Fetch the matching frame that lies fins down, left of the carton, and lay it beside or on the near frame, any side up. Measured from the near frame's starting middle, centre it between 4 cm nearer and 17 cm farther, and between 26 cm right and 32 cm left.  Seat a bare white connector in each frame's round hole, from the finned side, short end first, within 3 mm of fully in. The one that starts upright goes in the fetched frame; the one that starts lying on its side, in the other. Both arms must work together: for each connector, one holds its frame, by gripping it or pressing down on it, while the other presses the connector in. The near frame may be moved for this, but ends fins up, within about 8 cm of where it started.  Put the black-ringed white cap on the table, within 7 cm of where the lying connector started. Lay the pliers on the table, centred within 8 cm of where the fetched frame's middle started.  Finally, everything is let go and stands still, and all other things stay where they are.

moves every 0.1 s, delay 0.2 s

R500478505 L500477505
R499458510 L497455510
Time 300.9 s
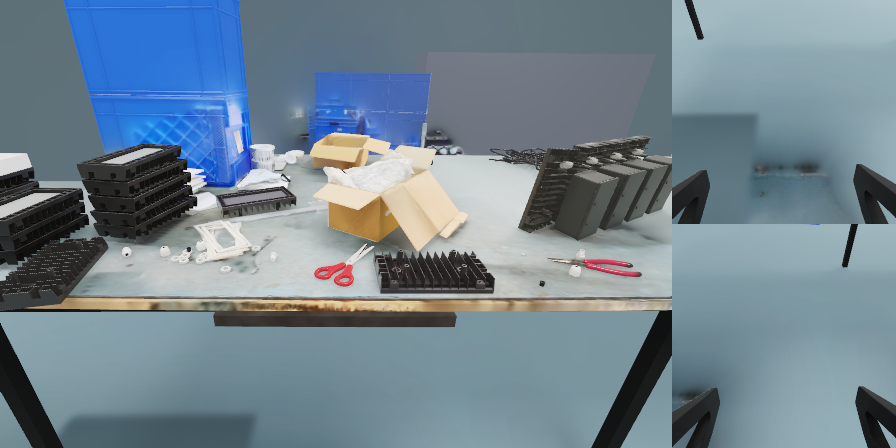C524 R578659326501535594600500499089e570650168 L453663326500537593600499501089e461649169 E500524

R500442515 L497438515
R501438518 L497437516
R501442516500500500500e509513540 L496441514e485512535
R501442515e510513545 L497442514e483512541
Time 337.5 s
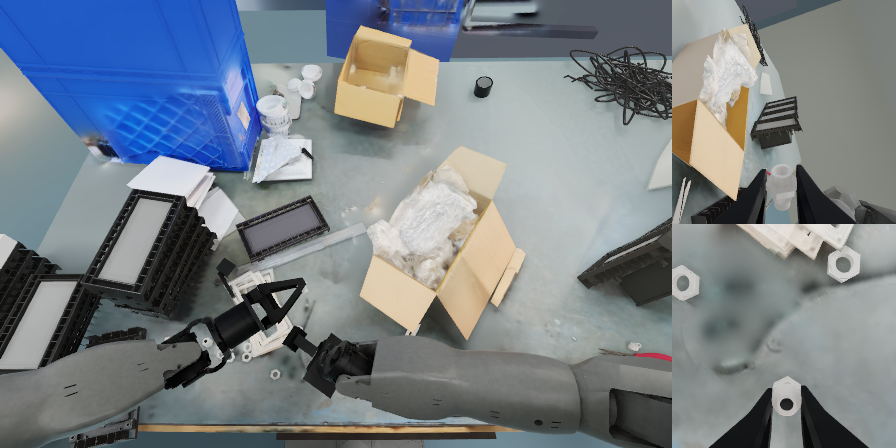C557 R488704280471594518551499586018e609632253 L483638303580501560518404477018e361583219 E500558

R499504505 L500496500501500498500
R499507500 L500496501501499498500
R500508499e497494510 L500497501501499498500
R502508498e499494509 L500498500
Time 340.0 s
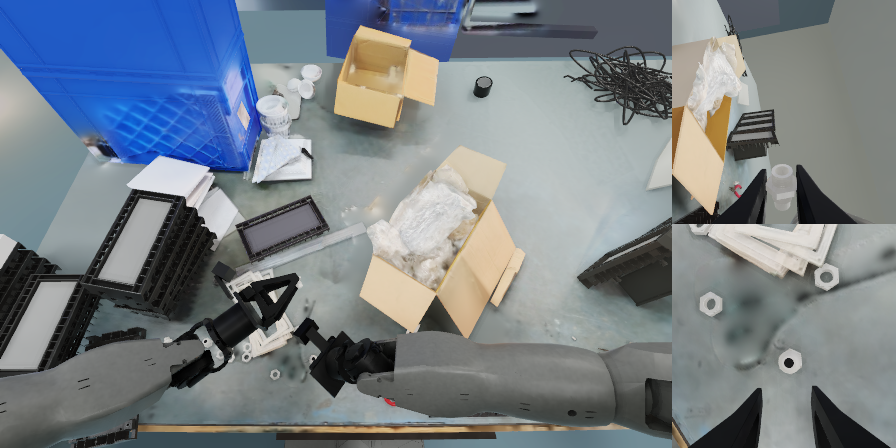C557 R490693280454587518560515578028e620625254 L481640305577489563500402482018e363588219 E500558

R515474511498510516500 L509506500500497491500e512527490
R517475510498510516500 L511508497499497490500e514529490
R520474511497511515500 L514513493498497491500
R520473510497511515500e527488473 L515511493499497492500
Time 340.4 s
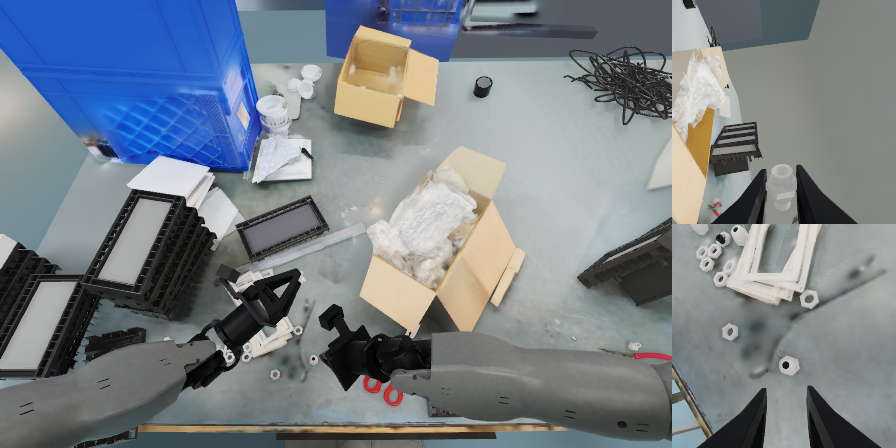C557 R494682284437574523565533569026e631621247 L482640308571478567490403479018e367596218 E500558

R520470510498511515500e526488472 L514507497501496493500
R521472506497511515500 L513506499501496493500e519529487
R521473503496510515500 L514506498500497493500e520530483
R522471507497510515500 L514509495500496492500e522530480
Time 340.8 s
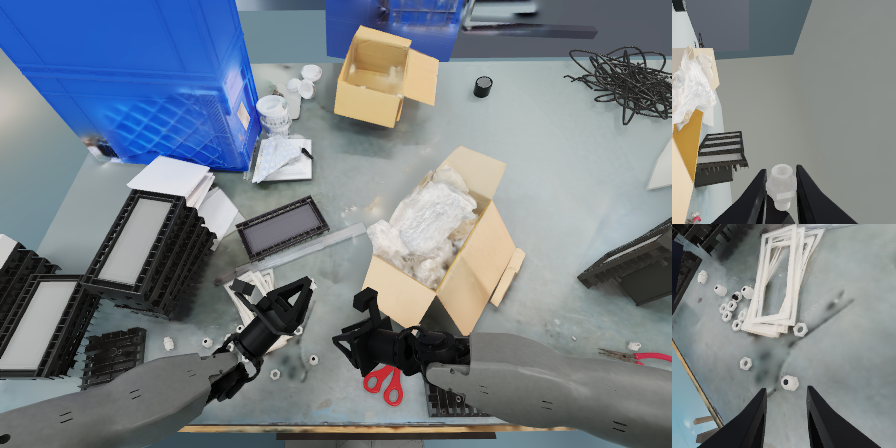C557 R500671288426560531565551557026e641616238 L487644306565471570481404479018e373606215 E500558

R521470509498510515500 L516511491499497492500
R520472507498510515500 L516510493500497493500
R517475505497511516500 L514506497501496493500e525527482
R514477504497510515500e510493478 L513506499501496493500e528528478
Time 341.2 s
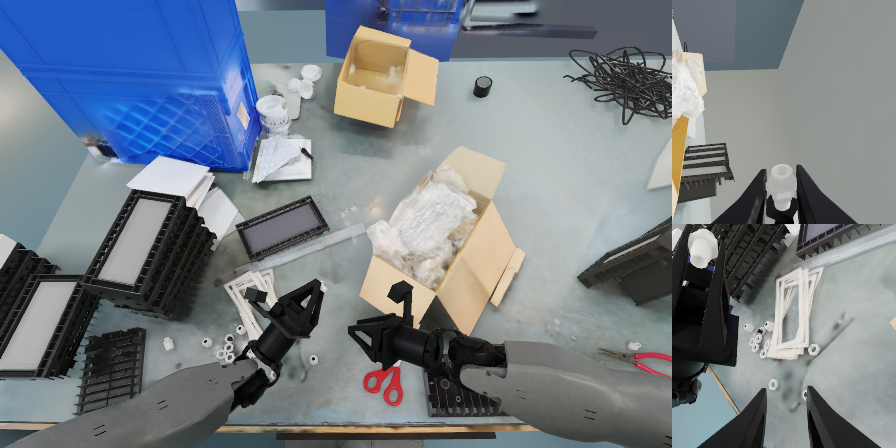C557 R507660291419543540558567546026e649611230 L492646305558464573472407477018e381617209 E500558

R508487502499506508500 L510505496500497494500
R503490501498506509500 L512507493499498494500
R501488502497508514500 L511506495500497493500
R498490506499507512500 L508505499501496494500e528521478
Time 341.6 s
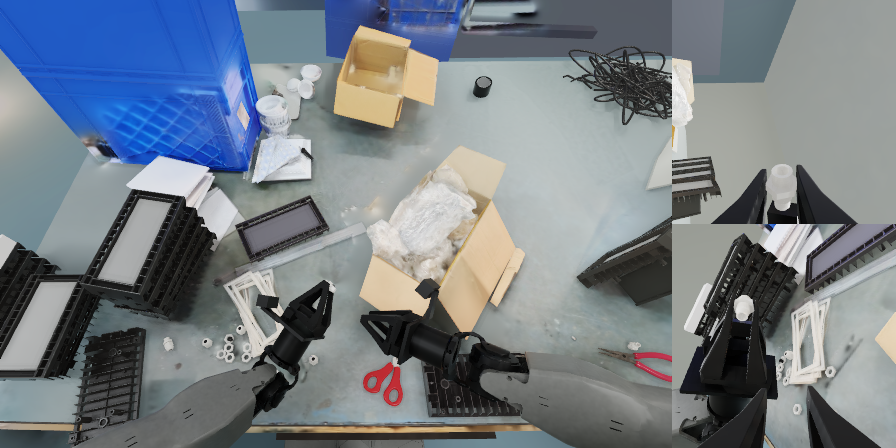C557 R511654292418532547551578537026e652609224 L496648304551459575466410474018e390626204 E500558

R494499505499504505500 L508503500500497495500e528519475
R492500506499503503500 L508503496500498495500
R491495507500502504500 L508505494499499496500
R493495505501501503500 L505503497
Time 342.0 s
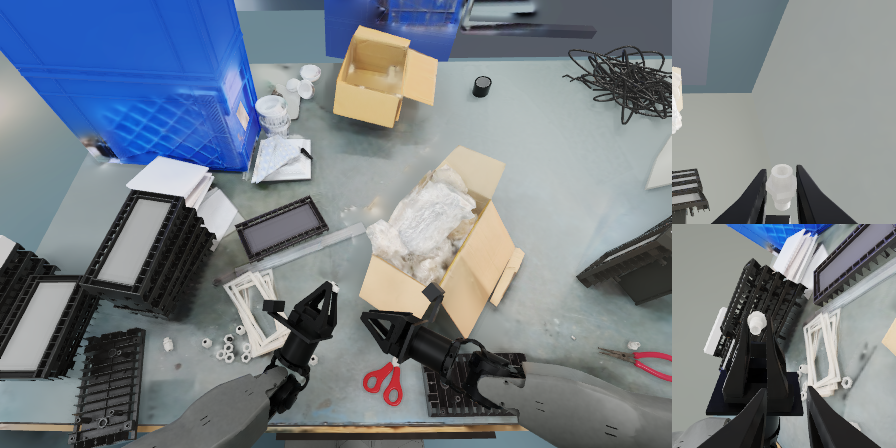C557 R510653294418523553544584532026e650611222 L497649306543454577461413470018e397631198 E500558

R495497506 L504501499501498497500e519510483
R494497506 L504501499501497495500e526513479
R494497506 L506503497499497494500
R496495504 L510504493499500497500
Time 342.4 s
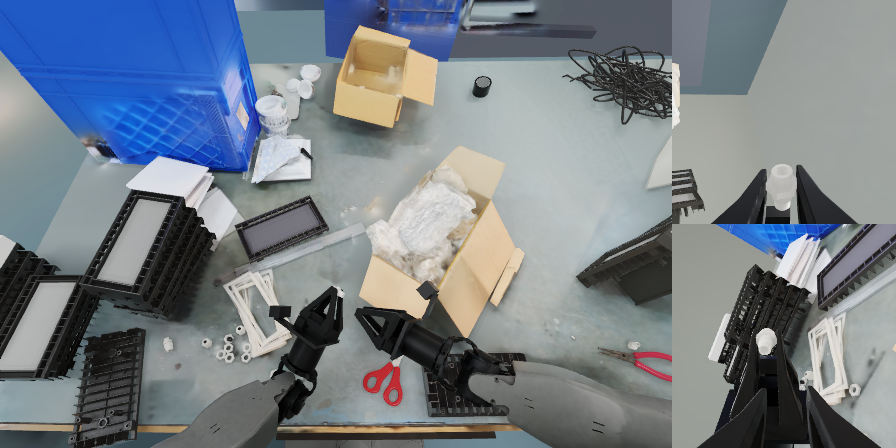C557 R508654295418522554543585531026e648614222 L496650307539451578459415467018e402634194 E500558

R498495503 L503500498e506502495
R499496503 Le503500496
R500495502 L499498502
R500495502
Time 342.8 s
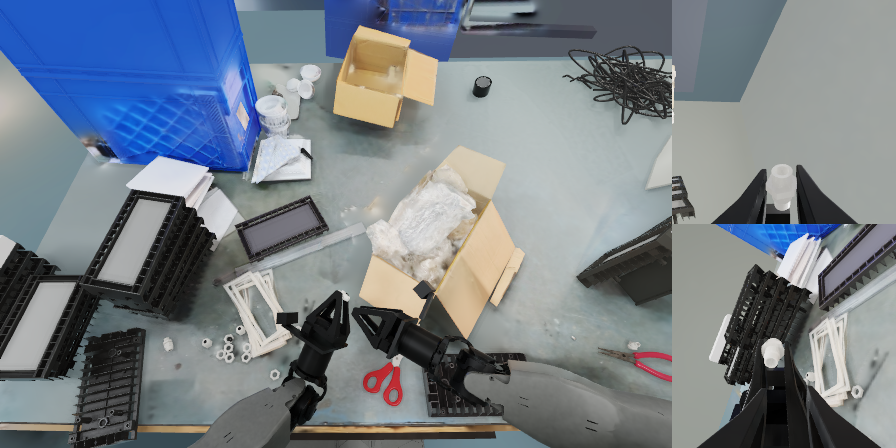C557 R507654296418521554542585531026e647615223 L499651304537451579456416468018e407637191 E500558

R499495502
R500497502
R500498502
R500497501
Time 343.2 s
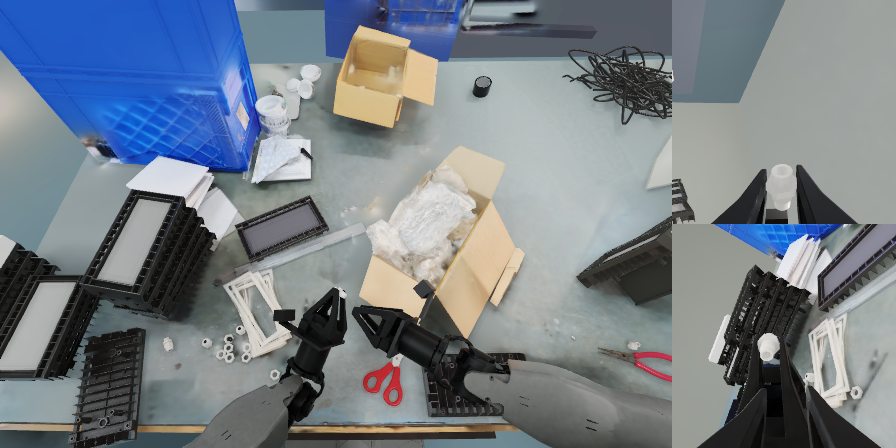C557 R507654296419521554543585531026e647615223 L499651305537450579457416468018e407637191 E500558

R500498501
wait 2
R494492505500503500500
R489486510501505501500
R486486509502503502500
R489492505
R493498505
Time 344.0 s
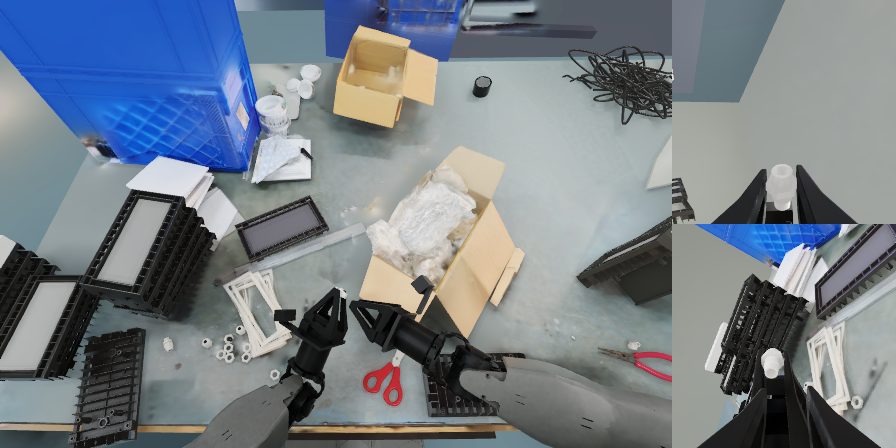C557 R504650299421520558543585530026e645617224 L499651305537450578456416468018e407637191 E500558

R496499503
R496501504
R496501503
R497501502
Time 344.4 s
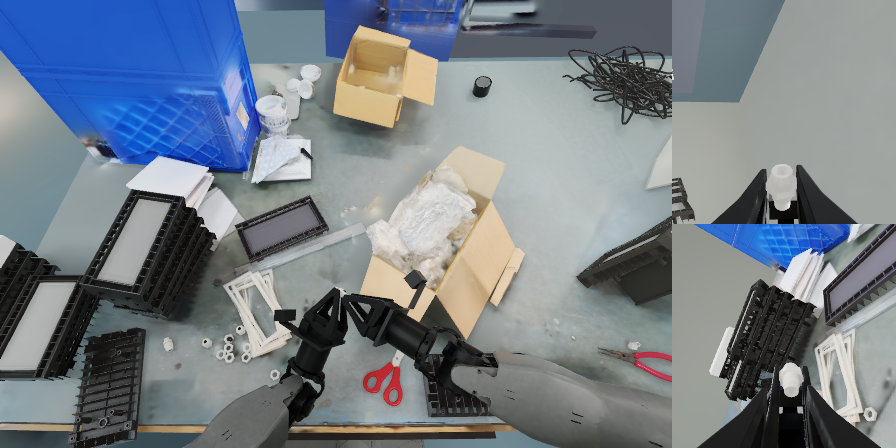C557 R502649300421519558543585531026e643619225 L499651305537450578456416468018e407637191 E500558

hold
hold
hold
R499503502
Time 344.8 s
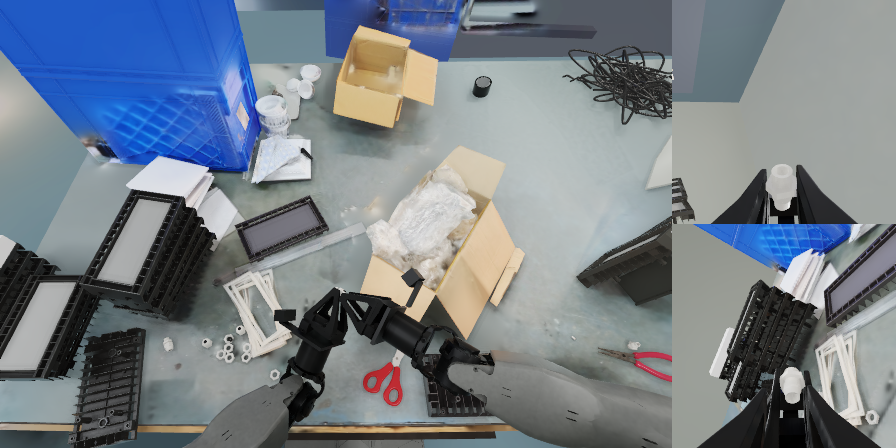C557 R501649301421519558543585531026e642619226 L499651305537450578456416468018e407637191 E500558

R498504503
R498502502500501500495
R499500500500500500495 Le504500494
R499499499500500500490 Le504500494
R499498499500500501490 L501500498
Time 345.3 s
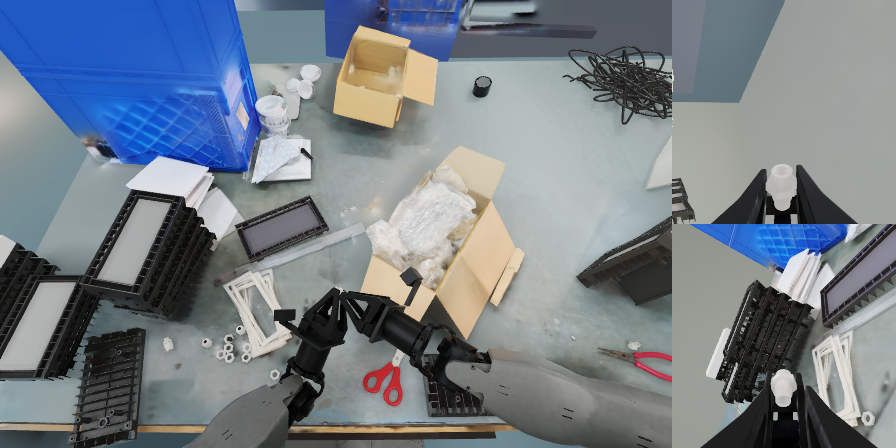C557 R501651302422520559544585530021e642620226 L499651305538450578457416468018e408637190 E500558

R499499499500500501491 L499499500
R499499498500500500494
R499499498500500500494
R500499499500500500495
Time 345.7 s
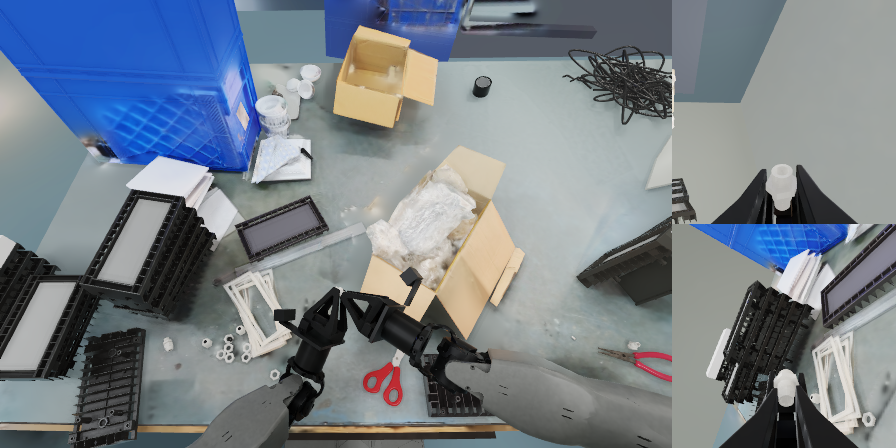C557 R501651302421520558544585530011e642620226 L499651305537451579457416468018e409637189 E500558

R500500500500500500505
L500499499500500500517
L500499499500500500517
L500500499499500500511
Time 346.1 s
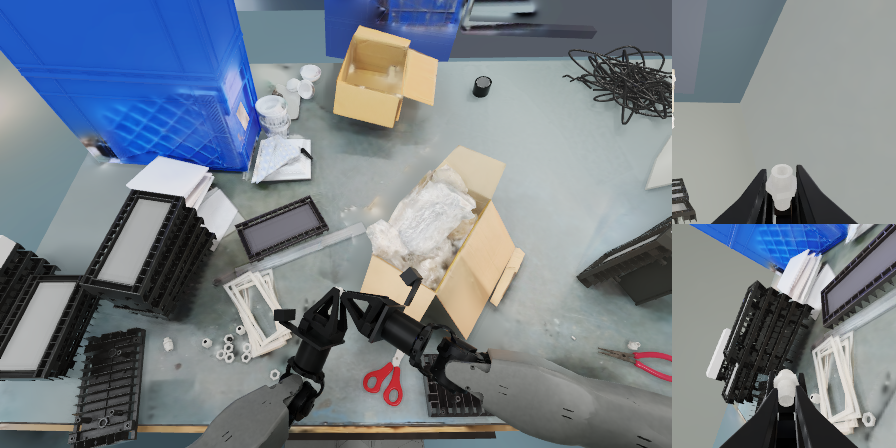C557 R501651302421520558544585530011e642620226 L499651305537451579457416468023e409637189 E500558

hold
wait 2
R509497494 L495505492
R519495487 L491511482
R526496483495499493500 L493511480502502505500
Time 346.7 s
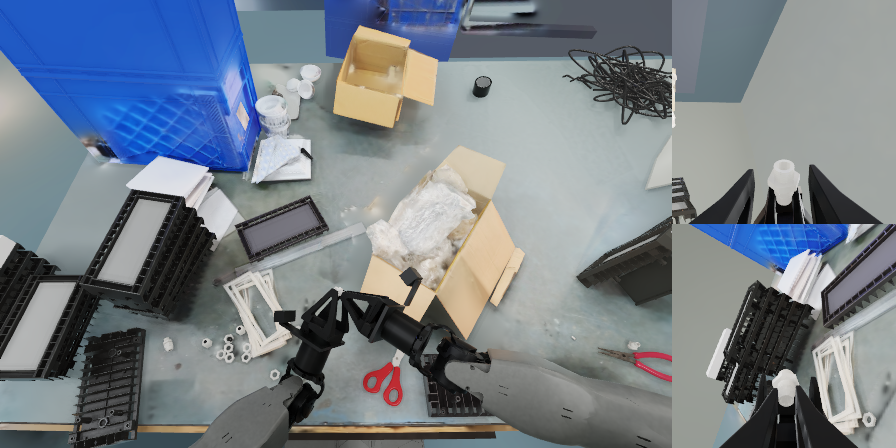C557 R501650302421520558544585530011e643618225 L499651304537451579457416468033e408637188 E500558

R530503483491499485500 L495510484503503511500e491491489
R529502486490498484500 L499505491505503516500e488491496
R527501490492498486500 L503502494505503517500
R528505492492498486500 L510499494505505517495
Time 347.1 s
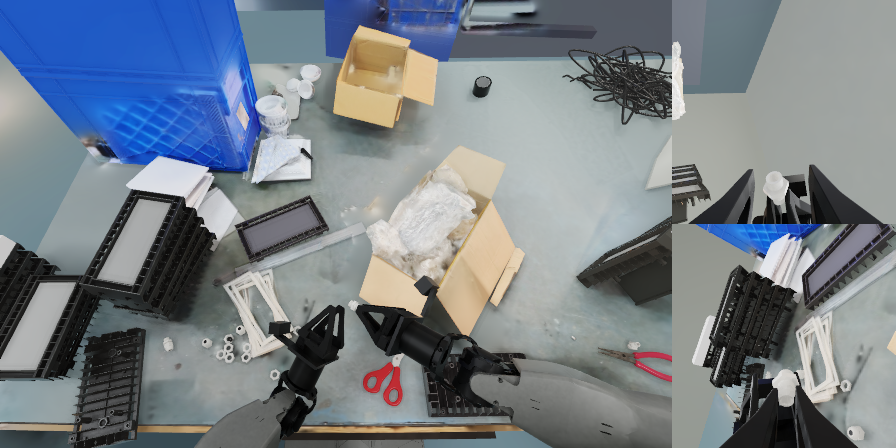C557 R510651294424537554555580523011e650611223 L497655297545452575466413465033e404634186 E500558

R528507493492498487500 L512496496506506517495
R528508494493498488500e513482495 L515494498507505518490
R528509496494499488500e511484494 L518494498506505518490
R528511494493499489500 L520494497506506517490
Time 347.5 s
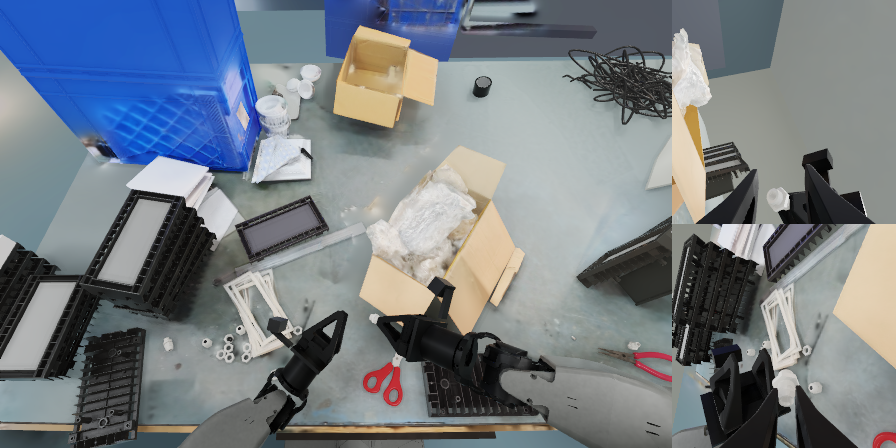C557 R521654291431556546568571516011e656603223 L503656295562461568487409461025e399631189 E500558

R527515488491499489500 L521495497506507517490e492495510
R528513492493499490500 L522495498506506517493e495497510
R527512493494499490500 L525496496505506516500
R527511495495499490500 L525496496505507516500
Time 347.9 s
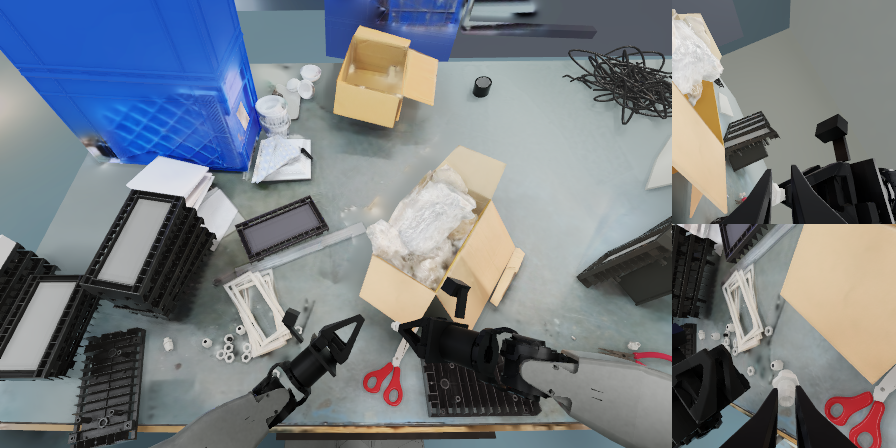C557 R531659288440570539578562510011e659598222 L512656293576474560506411454009e395629194 E500558

R528511494495499491500 L525497496505507517500
R528511494495499492500 L525499496505506517500
R529512494494500491500 L526499495505507517500
R529511494495500491500 L526501495504507517500
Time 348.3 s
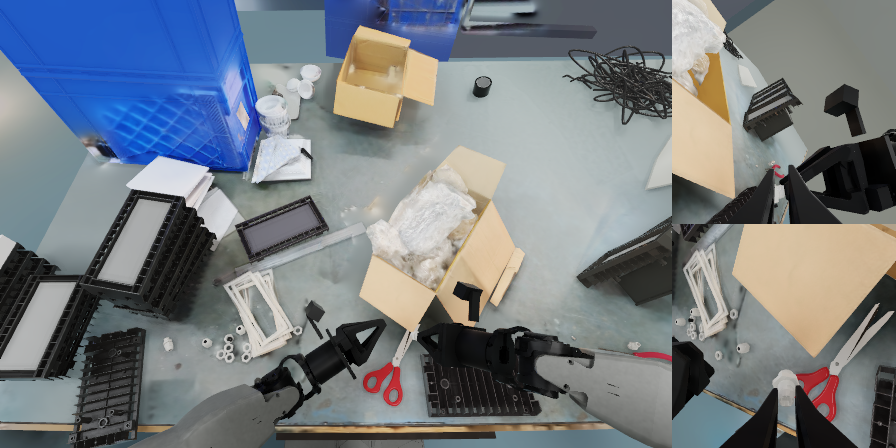C557 R540664285448579533585553508011e662593221 L523657290585491551523418448009e394629199 E500558

R529511494495500492500 L525501496504507517500
R530511494495500492500 L524503496504506516500e509507512
R530511494495500492500e506489492 L525504495504506516500e512508511
R529510494495500492500e505489492 L526505494504506516500
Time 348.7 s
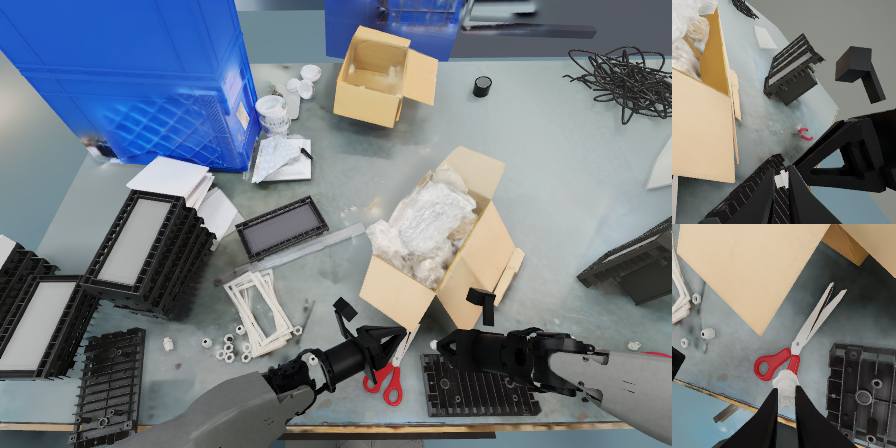C557 R550668283457586526590544505011e665588220 L532660288590512543538429441009e395630205 E500558

R529511491495500492500 L525506492503507516500
R529513487494499492500 L521507496504506517500
R530511490495500492500 L520508496504506517500
R530510492495500492500 L520509495503506516500
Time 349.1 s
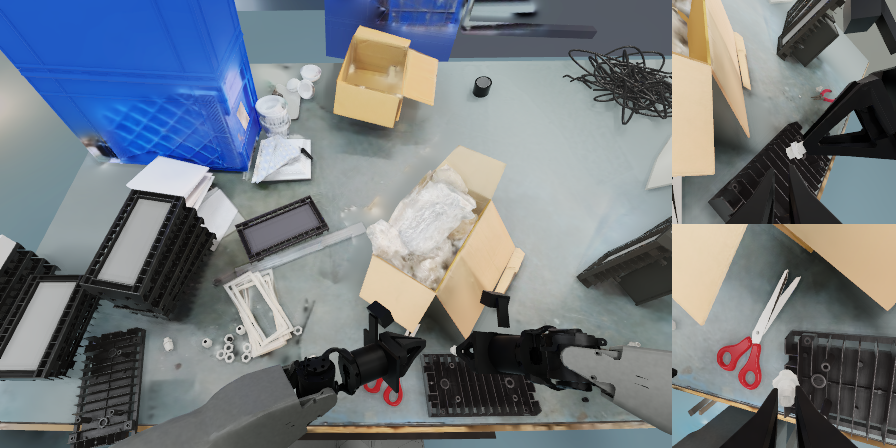C557 R561672281466592521594534504011e667584218 L541666284587534536549443435009e400633210 E500558

R530509490495500492500 L519510494503506516500
R530509490495500493500 L517511495504505517500
R530509491496500493500 L516512496504505517500e525512510
R531510490495500492500 L515513496503505517500e526512510
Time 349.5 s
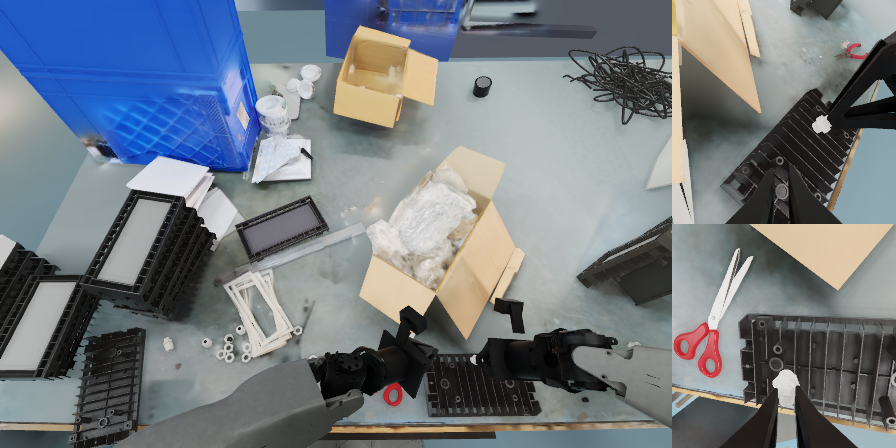C557 R571675278475596515597525502011e668580216 L547672281578554531556459428009e407637216 E500558

R530509489495500491500 L514514495503505517500
R529509489495500491500 L511516495503505517500
R528510489495500492500 L508515500504504518500
R526511489494500491500 L508514500503504516500e521504523
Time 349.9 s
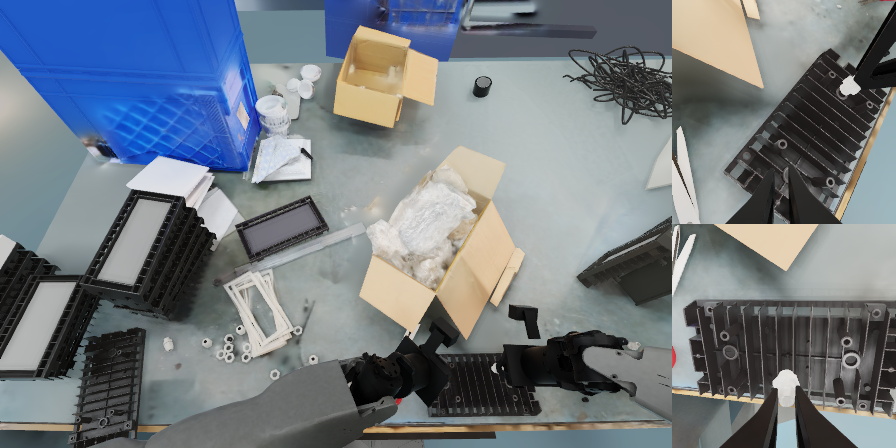C557 R582679275486598510599514501011e669577215 L551679278565571528559477423009e416641221 E500558

R523511491495501490500 L508511499502503513500e516501526
R516509493496500493500 L504508502502503511500
R507509495497500496500 L502507506503502508500
R502510496498500498500 L502508503502501506500
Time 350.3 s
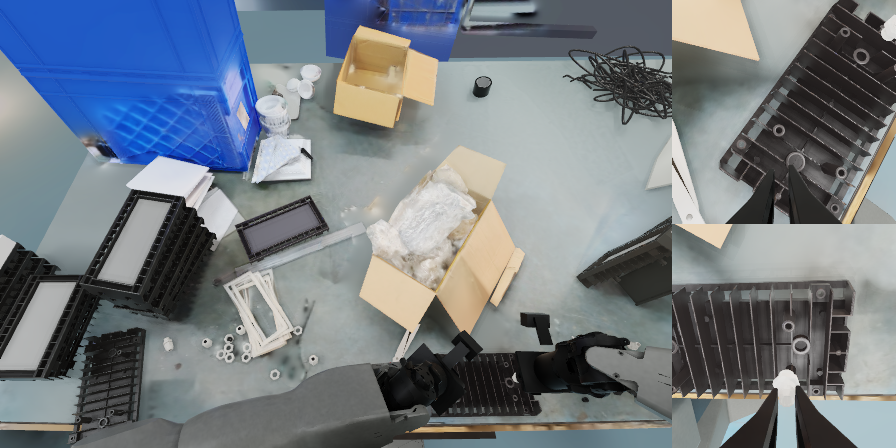C557 R591683272498600504600502500011e669577215 L554685276550582527558491419009e423643228 E500558

R500510498 L501508502501501505500e502494524
R501509497498500499500 L502506499501501505500e500492529
R501507498 L501503504501501504500e500491528
R500506498 L499501511503499502500
